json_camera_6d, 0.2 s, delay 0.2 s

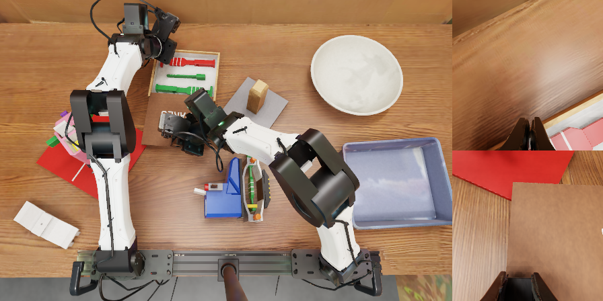R -143 -25 810, -71 17 68, 7 -95 31, 18. L -169 -324 904, 34 -31 89, 85 50 -16, 0. Camera 816, 1 -30 -95
{"right": {"position": [-0.143, -0.025, 0.810], "rotation": [-0.697, -0.269, -0.665, 0.070, -0.948, 0.310], "gripper": 0.018}, "left": {"position": [-0.169, -0.324, 0.904], "rotation": [0.396, -0.810, -0.432, 0.852, 0.499, -0.157], "gripper": 0.000}}

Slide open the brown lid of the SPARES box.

{"right": {"position": [-0.143, -0.021, 0.804], "rotation": [-0.688, -0.265, -0.676, 0.057, -0.948, 0.314], "gripper": 0.000}, "left": {"position": [-0.177, -0.319, 0.910], "rotation": [0.402, -0.816, -0.415, 0.852, 0.500, -0.158], "gripper": 0.000}}
